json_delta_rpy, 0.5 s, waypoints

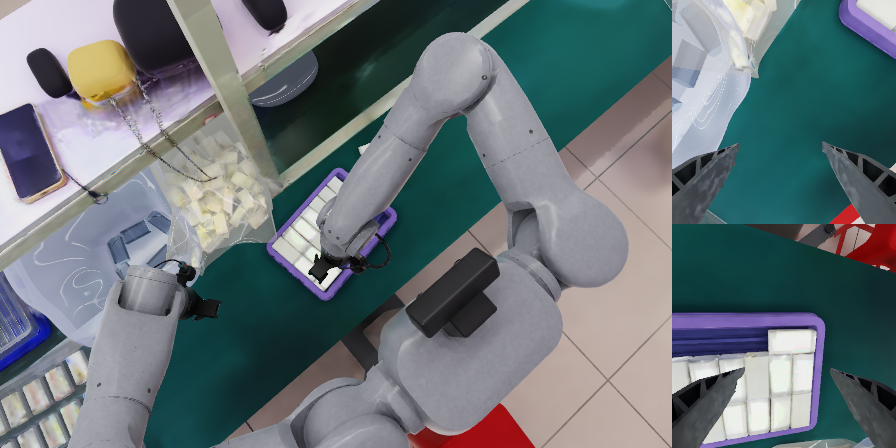R 238 38 97, -2 20 -98, -17 96 20, 82. L 348 333 132, 0 0 -100, -77 -63 0, 82. Camera 120 124 1089, 18 -15 -97, -64 -77 0

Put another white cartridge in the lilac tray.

{"right": {"position": {"x": 30.8, "y": -25.1, "z": -4.8}, "rotation": {"roll": -0.7, "pitch": -0.7, "yaw": -2.4}, "grip": 1.00}, "left": {"position": {"x": -0.2, "y": -0.3, "z": 0.0}, "rotation": {"roll": -0.1, "pitch": -0.1, "yaw": 0.0}, "grip": 1.00}}
